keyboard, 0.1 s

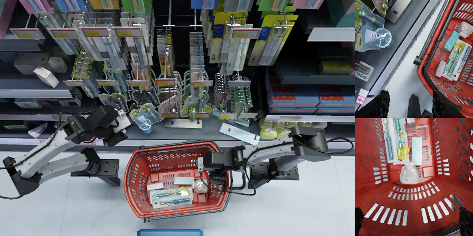R 116 1170 243, -36 93 0, 2 0 100, 91. L -246 1020 366, 40 89 22, 51 -1 -86, 41. Camera 1607, -2 92 39, 100 2 0

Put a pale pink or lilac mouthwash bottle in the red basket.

-
